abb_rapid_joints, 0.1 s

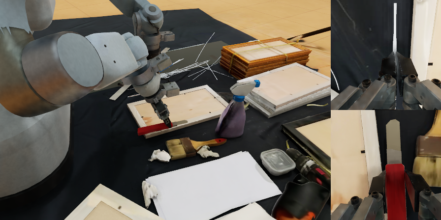R joints -46 55 -38 98 84 -22 59, 349 -101 58, 37 3 -93, 8 -100 0, 23. L joints 23 -52 54 -83 -125 26 -58, 360 160 36, -1 -1 -100, 12 -99 1, 3. Camera 146 -757 610, 23 78 -59, 96 -28 0
T_ROB_R: MoveAbsJ [-46.4,55.1,-38.4,97.9,83.9,-21.9,58.8], vmax, fine, tool0;
T_ROB_R: g_MoveTo 23.0;
T_ROB_L: MoveAbsJ [23.0,-51.9,53.7,-83.2,-125.4,25.5,-57.7], vmax, fine, tool0;
T_ROB_L: g_MoveTo 2.6;

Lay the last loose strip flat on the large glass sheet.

T_ROB_R: g_MoveTo 0.0;
T_ROB_L: MoveAbsJ [22.2,-51.2,55.0,-84.4,-125.7,25.0,-57.8], vmax, fine, tool0;
T_ROB_L: g_MoveTo 0.0;
